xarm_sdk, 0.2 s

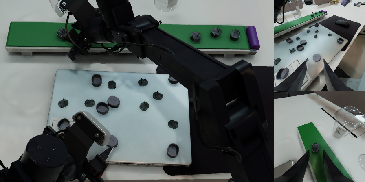R 526 114 69, 41 72 -56, 87 -50 -1, 39. L 238 30 71, 60 -60 -53, -71 -71 1, 42. Camera -2 -4 724, 48 -5 -87, -2 -100 5
right.set_servo_cartesian([525.9, 114.1, 69.3, -179.4, -56.1, 59.7])
right.set_gripper_position(377)
left.set_servo_cartesian([237.7, 29.8, 71.5, 179.2, -58.2, -44.2])
left.set_gripper_position(405)

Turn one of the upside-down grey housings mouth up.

right.set_servo_cartesian([494.9, 86.9, 89.6, -179.6, -56.7, 63.9])
left.set_servo_cartesian([237.9, 30.0, 71.3, 179.1, -58.2, -44.2])
left.set_gripper_position(414)
